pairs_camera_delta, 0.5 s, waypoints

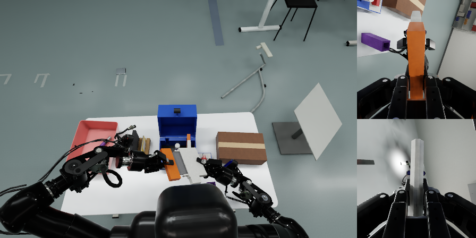R 86 188 881, -86 -49 -13, -46 63 63, 19. L -36 180 800, 88 18 45, 45 -64 -62, 19. Camera 1157, -1 -49 -87

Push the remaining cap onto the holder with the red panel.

R: position x=+0 y=+0 z=+0 grip=-19 | L: position x=+9 y=+1 z=+7 rotation rx=-0.3 ry=-0.1 rz=+0.1 grip=-19
